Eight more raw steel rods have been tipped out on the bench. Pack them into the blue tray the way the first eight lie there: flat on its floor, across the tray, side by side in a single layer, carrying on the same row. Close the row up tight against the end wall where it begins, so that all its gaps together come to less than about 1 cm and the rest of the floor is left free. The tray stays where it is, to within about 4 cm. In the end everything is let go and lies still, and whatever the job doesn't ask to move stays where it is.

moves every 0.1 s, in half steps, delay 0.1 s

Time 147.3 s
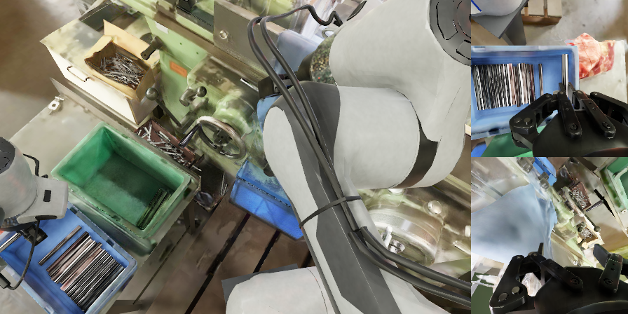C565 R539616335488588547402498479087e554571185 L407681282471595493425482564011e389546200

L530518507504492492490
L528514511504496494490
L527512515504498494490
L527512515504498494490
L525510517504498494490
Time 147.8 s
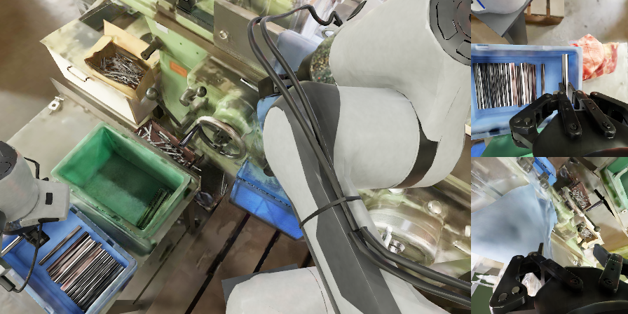C565 R539616335488588547402498479087e554571185 L407682281471596493424482562011e390546200

L525510517502498494490
L522510513502498494490
L516506511
L510502508
L504498506
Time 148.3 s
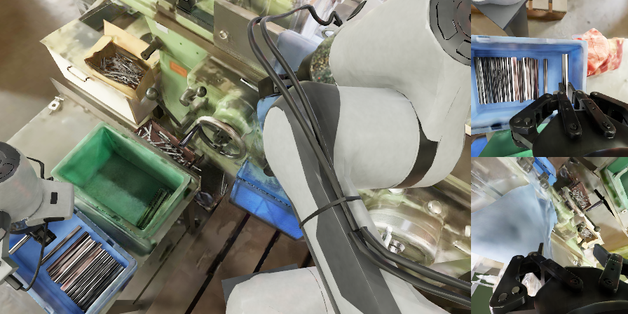C565 R539616335488588547402498479087e554571185 L410684282474596494423483561011e390545202

L502496506
L500496504
hold
hold
L496500498
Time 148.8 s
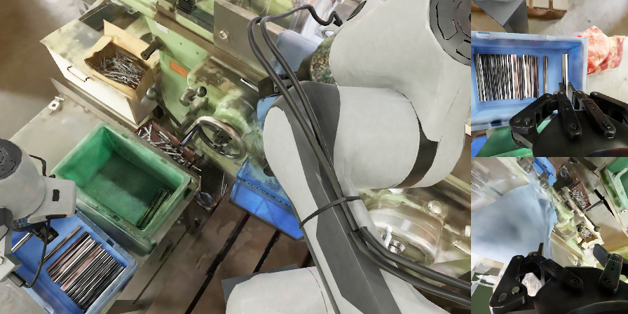C565 R539616335488588547402498479087e554571185 L411684284475597495422483561011e391545204

L496500498
L496500498
L496500498
L496500498
L498500498
L498500498
hold
L492522498504500506490
L488546498508500512490
L486574497510502512490
L488596502510502510490
L492600502506502506490
L496600502
